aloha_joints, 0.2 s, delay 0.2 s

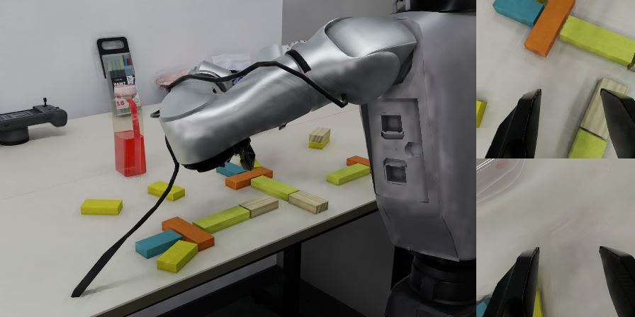R joints -69 -6 16 38 79 32 -85, 402 -94 68, 49 -35 -80, -56 -83 2, 42. L joints -39 67 -32 -25 -49 49 -27, 269 94 72, 30 -61 -73, -89 -45 1, 42. Camera -393 630 386, 73 -60 -34, -63 -77 0
[-0.682, 1.162, -0.562, -0.444, -0.854, 0.860, -0.467, 0.52, -1.197, -0.108, 0.279, 0.664, 1.378, 0.563, -1.489, 0.51]

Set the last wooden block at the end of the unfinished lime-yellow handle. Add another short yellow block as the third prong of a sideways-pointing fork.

[-0.830, 0.705, -0.178, -0.145, -1.486, 1.553, 0.643, 0.53, -1.125, -0.227, 0.223, 0.608, 1.344, 0.461, -1.529, 0.53]
